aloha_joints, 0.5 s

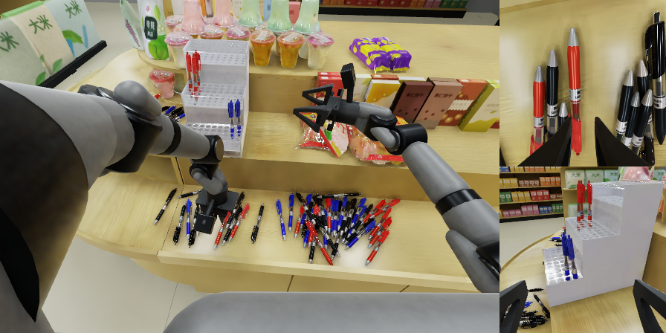R joints -16 29 -10 -95 33 6 -57, 623 -74 325, 38 93 0, 93 -38 -1, 89. L joints -66 10 -107 -46 -59 -46 -12, 454 147 48, -8 3 -100, 25 97 1, 19. Torso joints 539. Base. Camera 65 59 663, 70 0 -72, 0 -100 0
[-1.154, 0.182, -1.873, -0.801, -1.030, -0.811, -0.212, 0.21, -0.272, 0.511, -0.176, -1.656, 0.582, 0.101, -0.989, 0.99, 0.539, 0.000, 0.000, 0.000]

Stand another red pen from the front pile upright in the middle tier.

[-1.118, 0.165, -1.869, -0.767, -1.048, -0.801, -0.212, 0.21, -0.272, 0.511, -0.176, -1.656, 0.582, 0.101, -0.989, 0.99, 0.539, 0.000, 0.000, 0.000]
